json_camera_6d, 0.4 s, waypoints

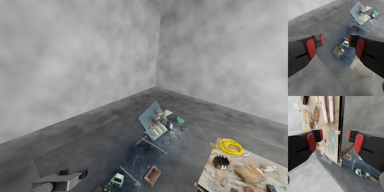R 477 599 689, 43 48 77, -52 83 -22, 106. L -464 521 857, -6 32 94, 100 5 5, 106. Base. Camera 824, 3 -92 -40
{"right": {"position": [0.477, 0.599, 0.689], "rotation": [0.737, 0.302, -0.605, -0.519, 0.825, -0.221], "gripper": 0.106}, "left": {"position": [-0.464, 0.521, 0.857], "rotation": [0.027, -0.945, 0.325, 0.998, 0.046, 0.051], "gripper": 0.106}, "base": [0.000, 0.000, 0.000]}

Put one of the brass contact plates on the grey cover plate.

{"right": {"position": [0.478, 0.607, 0.689], "rotation": [0.734, 0.295, -0.612, -0.514, 0.830, -0.217], "gripper": 0.106}, "left": {"position": [-0.463, 0.521, 0.857], "rotation": [0.028, -0.945, 0.325, 0.998, 0.046, 0.050], "gripper": 0.106}, "base": [0.000, 0.000, -0.001]}
